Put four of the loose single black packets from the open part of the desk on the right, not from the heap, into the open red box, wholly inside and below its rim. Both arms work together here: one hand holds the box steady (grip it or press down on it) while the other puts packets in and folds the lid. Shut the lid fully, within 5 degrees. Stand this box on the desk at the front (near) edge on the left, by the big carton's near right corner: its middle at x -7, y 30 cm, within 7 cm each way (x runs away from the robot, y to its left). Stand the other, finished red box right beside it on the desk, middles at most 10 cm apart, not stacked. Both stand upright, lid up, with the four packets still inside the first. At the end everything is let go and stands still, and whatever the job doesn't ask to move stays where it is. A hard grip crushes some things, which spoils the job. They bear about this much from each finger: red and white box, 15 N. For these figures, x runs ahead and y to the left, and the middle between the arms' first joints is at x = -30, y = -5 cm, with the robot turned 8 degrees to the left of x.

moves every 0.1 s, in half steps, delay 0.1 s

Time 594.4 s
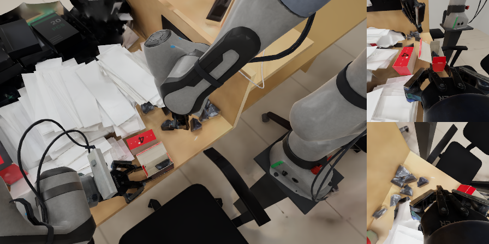C562 R505681343518597483461491408002e574536328 L473691308575550542549500413043e412551239

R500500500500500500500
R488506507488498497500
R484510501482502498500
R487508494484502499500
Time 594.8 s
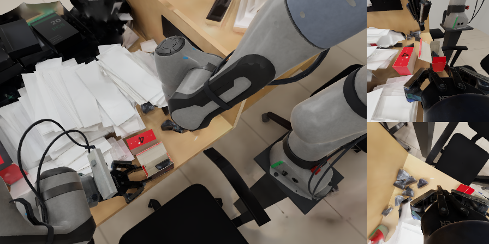C562 R507680342514598490459497409001e578535315 L473691308575550542549500413043e412551239

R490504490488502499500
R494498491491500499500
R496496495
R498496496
